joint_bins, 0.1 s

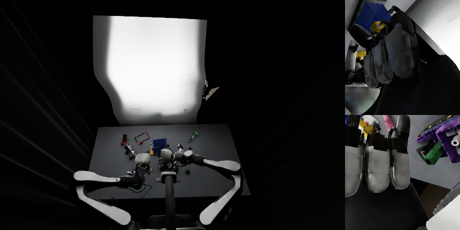R joints -32 -72 64 -86 18 -31, 440 -26 80, 18 -5 -98, -13 -99 3, 90, tips 25 135 75, 29 18 84, 25 75 10, 40 75 -2, 55 74 -17. L joints 36 -60 29 -86 -71 124, 356 119 106, 14 -67 -73, 98 19 2, 36, tips 34 -105 71, 35 -42 73, 16 -73 11, 30 -72 -4, 44 -72 -18. Camera -43 -9 1192, 62 -3 -79, -2 -100 3

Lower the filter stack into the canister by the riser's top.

127 126 134 128 140 118 255 128 128 128 128 128 128 128 128 128 128 128 128 128 128 128 128 128 128 128 128 128 112 128 128 128 128 128 128 128 128 128 128 128 128 128 128 128
